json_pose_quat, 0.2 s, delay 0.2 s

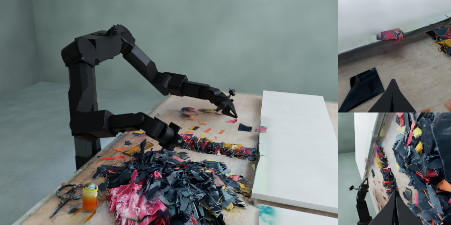R 542 -331 143, 50 64 -59, -36 -46 -81, 1. L 648 211 83, 79 -36 -50, -39 -92 5, 0. Camera 980 -1734 812, -32 88 -34, 94 34 0
{"right": {"position": [0.542, -0.331, 0.143], "rotation": [0.429, -0.842, 0.288, -0.151], "gripper": 0.001}, "left": {"position": [0.648, 0.211, 0.083], "rotation": [0.120, 0.851, -0.163, 0.484], "gripper": 0.000}}

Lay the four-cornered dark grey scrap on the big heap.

{"right": {"position": [0.547, -0.397, 0.141], "rotation": [0.398, -0.839, 0.334, -0.160], "gripper": 0.000}, "left": {"position": [0.668, 0.226, 0.071], "rotation": [0.084, 0.869, -0.114, 0.474]}}
